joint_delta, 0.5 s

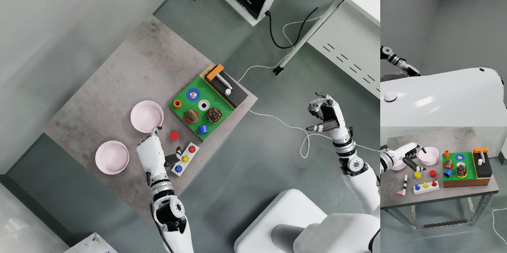R joints 27 7 -18 -129 -2 -19 2, 317 -261 170, 58 59 57, 57 -79 23, 95, tips -40 94 192, -37 203 200, -50 121 152, -70 125 143, -91 131 136. L joints -50 28 -24 -97 -24 27 -44, 565 125 125, 15 -72 -68, 97 -1 23, 78, tips 20 74 200, 20 184 213, 33 118 159, 55 122 155, 77 127 151. Camera 441 145 1001, 12 -11 -99, -69 -73 0

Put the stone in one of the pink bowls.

L140337244839445336259496
